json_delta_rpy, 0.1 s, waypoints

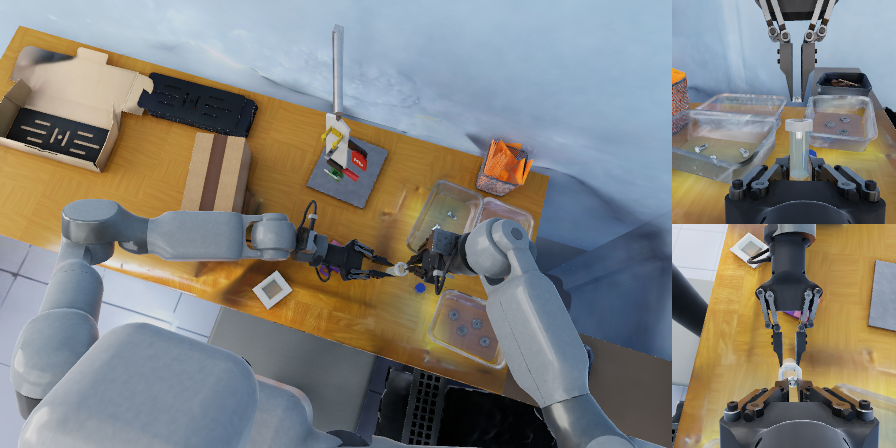R 391 -246 154, -4 36 -93, 99 14 1, 11. L 385 -216 87, 13 -92 -36, -99 -14 0, 22. Camera 123 -169 1282, 26 9 -96, 31 -95 0

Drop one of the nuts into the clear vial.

{"right": {"position": {"x": -3.3, "y": 7.2, "z": -11.9}, "rotation": {"roll": 0.2, "pitch": 0.0, "yaw": 0.3}, "grip": 0.00}, "left": {"position": {"x": 0.1, "y": 0.6, "z": 0.0}, "rotation": {"roll": -0.6, "pitch": -0.3, "yaw": 0.4}, "grip": 0.00}}
